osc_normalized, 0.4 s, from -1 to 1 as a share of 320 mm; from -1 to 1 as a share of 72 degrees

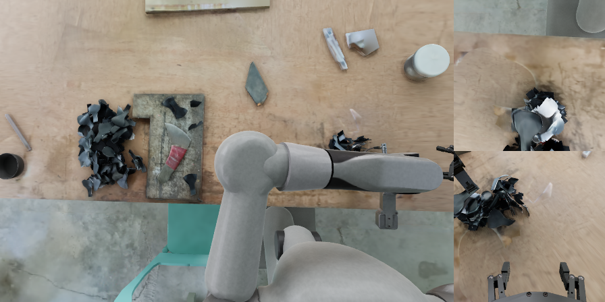R 299 -402 134, 39 58 -71, 82 -57 -3, 69. L 287 -195 118, 5 -21 -98, -7 98 -21, 5. Camera 301 192 855, 4 8 -100, -1 -100 -8

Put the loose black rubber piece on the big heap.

[0.000, 0.000, 0.000, 0.000, 0.000, 0.000, -1.00, -0.002, 0.008, 0.064, -0.001, 0.003, 0.001, 1.00]
